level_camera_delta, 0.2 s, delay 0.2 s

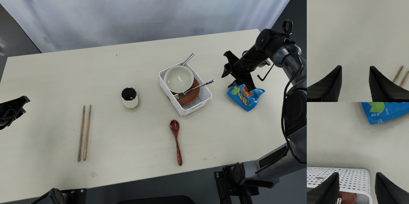R 293 573 394, -15 98 11, 42 16 -89, 40. L -450 534 235, -17 87 46, 78 -17 61, 30. Camera 718, 0 89 46, 100 0 0

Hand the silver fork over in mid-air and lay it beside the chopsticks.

R437477504506530476497 L500500500500500500501
